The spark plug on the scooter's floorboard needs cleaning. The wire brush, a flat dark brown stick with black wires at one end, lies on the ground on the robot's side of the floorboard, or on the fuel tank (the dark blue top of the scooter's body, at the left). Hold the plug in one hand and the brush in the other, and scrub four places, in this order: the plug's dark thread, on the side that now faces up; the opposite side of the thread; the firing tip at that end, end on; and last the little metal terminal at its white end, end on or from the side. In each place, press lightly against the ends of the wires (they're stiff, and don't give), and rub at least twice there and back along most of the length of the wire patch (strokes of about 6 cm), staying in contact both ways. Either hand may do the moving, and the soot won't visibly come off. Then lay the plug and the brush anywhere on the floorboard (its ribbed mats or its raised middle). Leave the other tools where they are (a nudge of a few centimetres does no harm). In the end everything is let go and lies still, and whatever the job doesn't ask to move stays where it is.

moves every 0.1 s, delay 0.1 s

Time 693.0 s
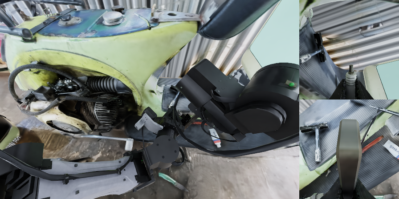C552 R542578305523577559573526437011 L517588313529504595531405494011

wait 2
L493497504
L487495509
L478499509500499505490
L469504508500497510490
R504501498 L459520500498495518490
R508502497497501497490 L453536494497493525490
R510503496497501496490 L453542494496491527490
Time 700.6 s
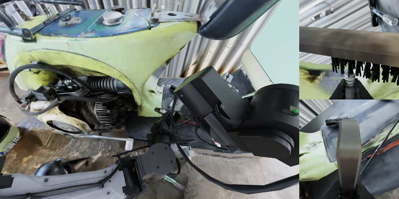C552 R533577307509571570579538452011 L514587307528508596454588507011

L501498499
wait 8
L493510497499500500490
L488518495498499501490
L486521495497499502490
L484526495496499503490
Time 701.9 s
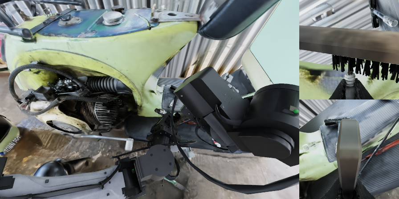C552 R533577306509571570579537451011 L514588306530507595454589507011

R498499501 L483526496496498503490
R498499501 L483526496496498503490
R498499501 L484523496496498503490
R498499501 L486521497496498503490
R498499501 L487518498497499503490
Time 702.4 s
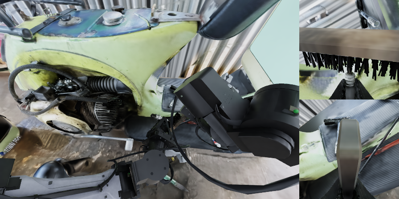C552 R533578306509571569579537452011 L511594305529511595452588505011

R498499501 L487518498497499503490
R498499501 L487520498496498504490
R498499501 L487520498496498505490
R498499501 L486521498496498506490
R498499501 L486521498496498506490
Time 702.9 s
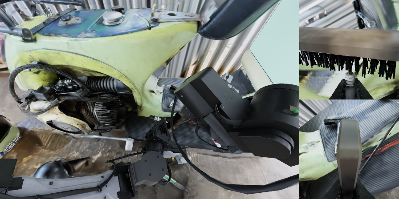C552 R534578306509571569579537451011 L510595304530511595453588504011

R498499501 L487520498496498506490
R499499501 L488518498497498506490
R499499501 L488518499497498506490
R498499501 L489517499497498506490
R498499501 L489518499497498506490
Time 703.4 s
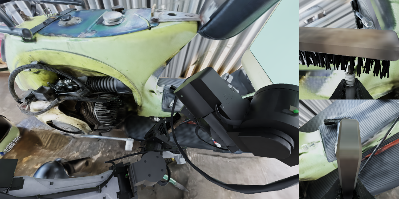C552 R533578306509571569579537451011 L509596304529512595452588504011

R499499501 L490515499497499506490
L493512499498499505490
L495507500498499503490
L498503501
L499502501
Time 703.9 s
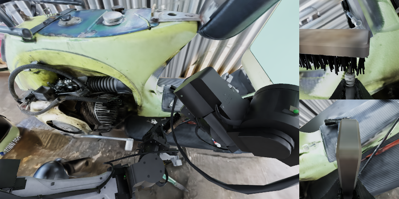C552 R533577306509571570579537452011 L506600303528515595449586501011

hold
hold
hold
hold
hold
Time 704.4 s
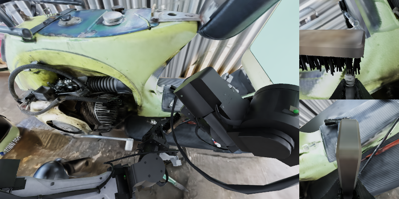C552 R533577306509571570579537451011 L506601303527516595448586500011

L501498500
L501498500
L501498500
L501498500
L508486502502501498490
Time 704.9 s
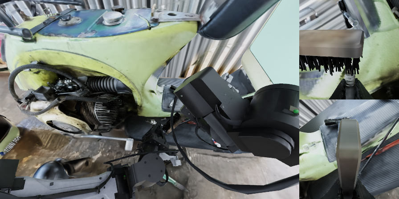C552 R533577306509571570579537451011 L506601303527517595448585500011

L516475504504501496490
L522464507506501494490
L527454509507502492490
R498501499 L527453508508502489490
R498502498 L524458506507503489490
R497503498 L518468503505503490490
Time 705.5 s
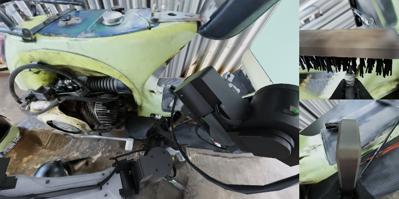C552 R534577307511569571579538451011 L510594306526514596447585502011

R497503497 L515475501504503491490
R498503497 L514477500504503492490
R498503498 L514477500504503492490
R498503498 L514477500504503491490
R498503498 L514478500504503491490
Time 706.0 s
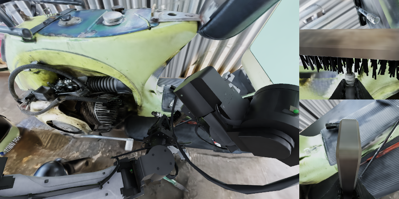C552 R534577307510569571578538451011 L511592307526513596448585503011

R499502498 L512481500503503492490
L509486499503502493490
L506491498502502495490
L504494498501501496490
R502499501 L503498498
